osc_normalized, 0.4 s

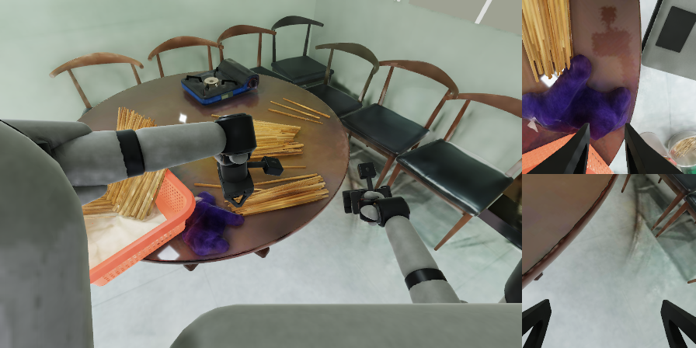R 585 -269 30, 73 -11 -67, 2 -98 18, 89. L 467 111 162, 0 -1 -100, -96 -27 0, 28. Base. Camera 64 61 661, 70 -1 -71, -1 -100 1

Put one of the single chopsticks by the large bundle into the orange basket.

[0.000, 0.000, 0.000, 0.000, 0.000, 0.000, -0.98, 0.000, 0.000, 0.000, 0.000, 0.000, 0.000, 0.39, 0.113, -0.050, -0.004]
